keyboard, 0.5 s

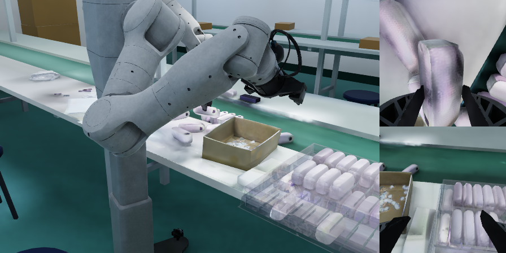R 234 269 882, 49 60 63, 79 -1 -61, 82. L 68 475 1409, 11 98 -18, 41 12 90, 44. Camera 557, 0 36 93, 100 0 0

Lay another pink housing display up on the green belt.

L> a6 f1 w92 k24 q33 j2 x16
